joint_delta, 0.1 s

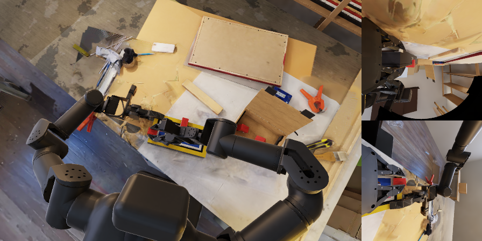R joints 76 -146 -62 -122 -80 13 9, 308 144 111, -10 79 -61, 99 12 0, 29. L joints -26 55 -34 -82 117 69 -25, 390 136 60, 14 -98 -14, 2 -14 99, 57. Camera 158 -38 957, 27 9 -96, 36 -93 1

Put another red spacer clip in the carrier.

R495502499497498502500471 L500500500500500500500459
